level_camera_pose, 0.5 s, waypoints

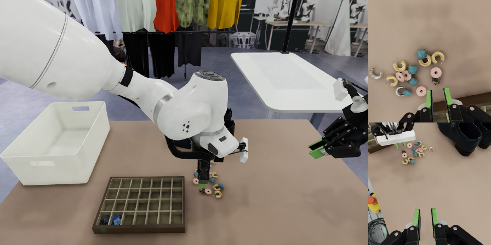R 343 370 405, -53 82 22, 38 0 92, 22. L 55 518 434, 0 100 -1, -6 -1 -100, 24. Camera 577, 0 57 82, 100 0 0
R586592351447582522538500592022 L514630358500600499494499400024

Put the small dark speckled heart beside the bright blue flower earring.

R586593351447582522539500592022 L514640359500600499486499401025
